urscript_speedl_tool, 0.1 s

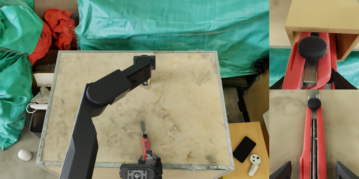R 36 1191 247, -9 65 75, 99 -1 13, 55. L 27 1066 687, 3 84 54, -100 3 0, 51. Camera 1207, -2 89 45, 100 2 0

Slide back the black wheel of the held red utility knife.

speedl(in_tool([0.000, 0.000, 0.000, 0.00, 0.00, 0.00]), a=5) # right
rq_move(216) # right
speedl(in_tool([-0.009, 0.001, -0.052, -0.02, -0.01, -0.02]), a=5) # left
rq_move(124) # left
